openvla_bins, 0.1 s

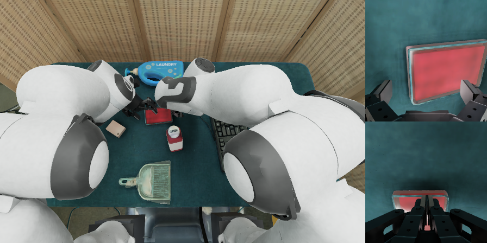R -39 -47 891, -34 40 85, 13 92 -38, 1. L -163 -31 902, 39 45 81, 92 -27 -29, 85. Camera 861, 0 -37 -93

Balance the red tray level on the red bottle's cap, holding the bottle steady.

129 129 128 128 128 128 1 127 127 126 124 127 126 255
